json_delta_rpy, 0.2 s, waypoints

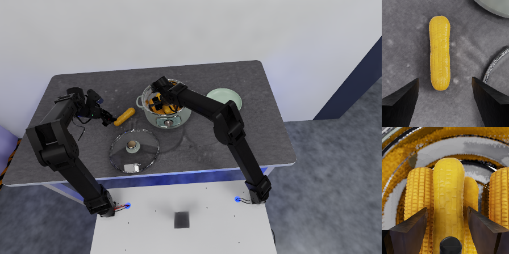R 461 67 106, 54 30 -78, 40 -91 -8, 44. L 409 325 95, 39 -41 -83, -71 -71 1, 60. Camera -199 -40 860, 55 -2 -83, -7 -100 -3

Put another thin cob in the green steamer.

{"right": {"position": {"x": -16.0, "y": -8.8, "z": 35.4}, "rotation": {"roll": 0.3, "pitch": -0.1, "yaw": 0.1}}, "left": {"position": {"x": -0.2, "y": -0.4, "z": -0.9}, "rotation": {"roll": -0.5, "pitch": 0.1, "yaw": -0.1}, "grip": 0.69}}
